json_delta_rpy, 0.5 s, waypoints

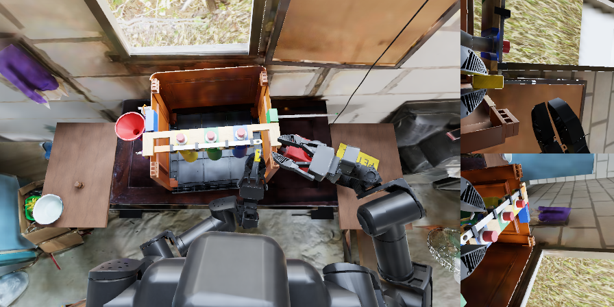R 363 -128 376, 41 89 -18, 91 -42 1, 40. L 366 -80 261, 76 -10 64, -10 -99 -4, 16. Camera 150 -1 1049, 28 1 -96, 0 -100 -1

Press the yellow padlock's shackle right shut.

{"right": {"position": {"x": 1.0, "y": -1.1, "z": -1.8}, "rotation": {"roll": 0.0, "pitch": 0.1, "yaw": -0.2}}, "left": {"position": {"x": 13.4, "y": -0.1, "z": 1.3}, "rotation": {"roll": -0.5, "pitch": 0.0, "yaw": 0.0}, "grip": 0.00}}
